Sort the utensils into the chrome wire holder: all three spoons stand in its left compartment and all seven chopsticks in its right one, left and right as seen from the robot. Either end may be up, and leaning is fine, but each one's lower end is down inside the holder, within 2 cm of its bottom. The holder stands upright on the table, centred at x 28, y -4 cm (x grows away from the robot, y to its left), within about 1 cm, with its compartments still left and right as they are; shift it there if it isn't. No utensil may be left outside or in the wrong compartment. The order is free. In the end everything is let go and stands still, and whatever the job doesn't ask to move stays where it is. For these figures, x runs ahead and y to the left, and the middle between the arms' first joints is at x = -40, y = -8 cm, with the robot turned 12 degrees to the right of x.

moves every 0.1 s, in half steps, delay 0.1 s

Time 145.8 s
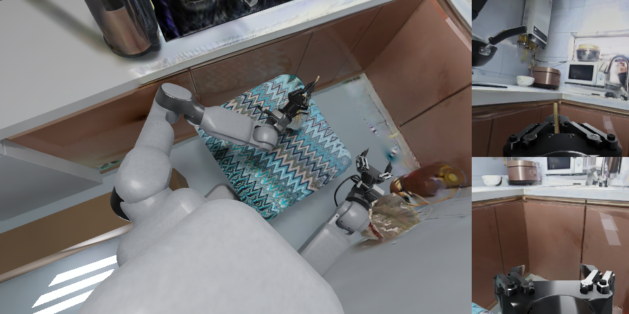C575 R638721316557527578581500441088e535718192 L580704384567487573572487432006e447679343

L501496502
hold
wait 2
L499512498
L500526497
L501556494
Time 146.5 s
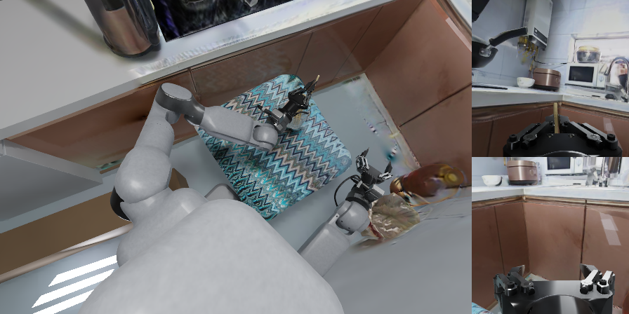C575 R638721316557527578581500441088e535718192 L580705385567486573572486432006e448680342

L501574492e506550465
L500584493e506558458
L494558499
L497554500
L502562496
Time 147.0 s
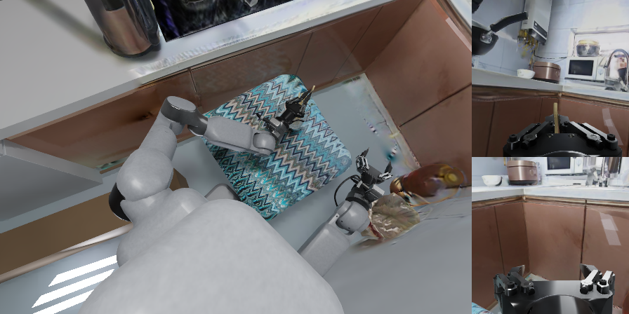C575 R638721316557527578581500441088e535718192 L581719383567486573572486432006e449689335

L500576493e510550453
L498556494e499546456
L491550502
L497542500
L500540497
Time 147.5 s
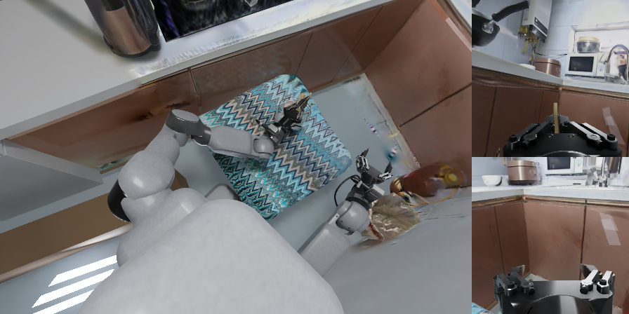C575 R638721316557527578581500441088e535718192 L581733382567486573572486432006e451697327

L500534497e501532464
L498528497e496534461
L491528502
L496522501
L500518497
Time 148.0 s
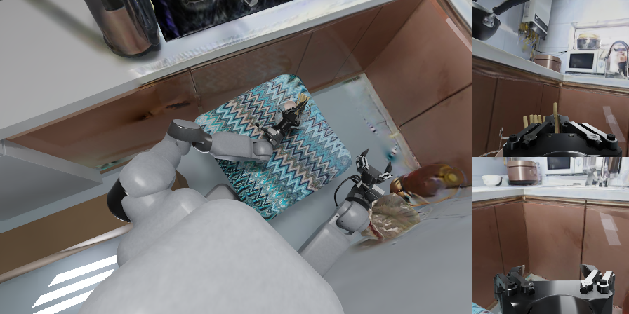C575 R638721316557527578581500441088e535718192 L581739382567486573572487432006e452702321

L500520497e499522468
L500520497e498526464
L494518502
L496510501
L499504498
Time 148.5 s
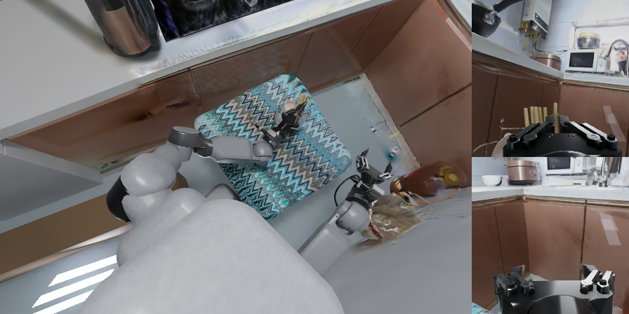C575 R638721316557527578581500441088e535718192 L581741381567486573572487432006e453705317

L500504497
hold
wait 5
L500500500500500500523
L500500500500500500523
L500500500500500500518
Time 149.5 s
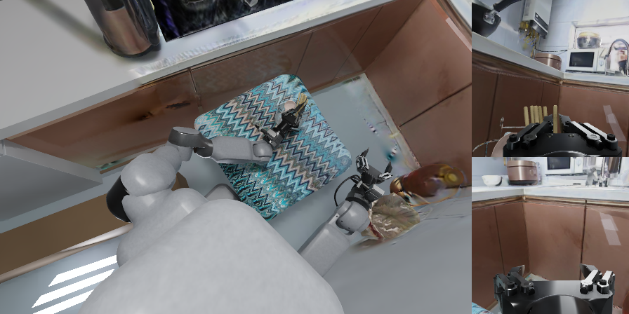C575 R638721316557527578581500441088e535718192 L581742381567487573572487432023e452705317

L500500500500500500505
hold
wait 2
L481498482
L462496463
L449498456490500513500
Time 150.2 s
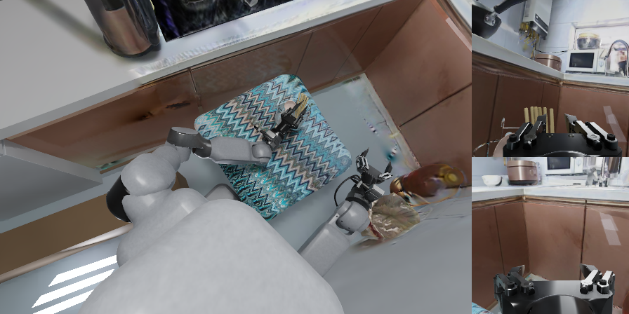C575 R638721316557527578581500441088e535718192 L577741378567486573572487432027e447704318

L449496456481502524500e404488505
L454482459480504523500e408478511
L455482464477502522500
L457478470478502524500
L461474472478504524500
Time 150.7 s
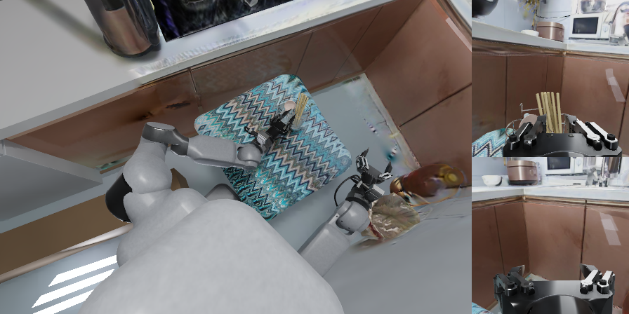C575 R638721316557527578581500441088e535718192 L564742369567518572574493433027e429699321

L465474476479504526500
L471472482482504523500
L486474488488502511500
L486474491486500515500
L478478487481502524500
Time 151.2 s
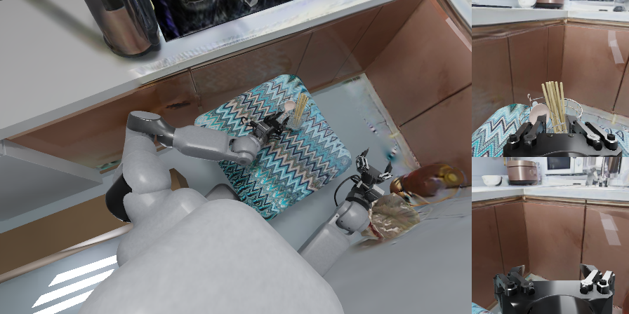C575 R638721316557527578581500441088e535718192 L556741364561545565574498432027e422692327

L487458492484502519500
L492464493488502514500
L499478496495502506500
L501488502
L500496500
